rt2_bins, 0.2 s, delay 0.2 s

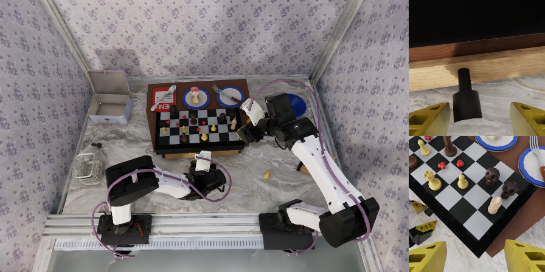R 283 -145 253, 48 50 -72, 72 -69 0, 46. L 241 1 38, 84 -10 -53, -10 -99 3, 47. Camera -171 -6 974, 50 1 -86, -1 -100 -1

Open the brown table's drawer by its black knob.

0 128 128 128 128 128 128 128 128 128 127 129 128 128 128
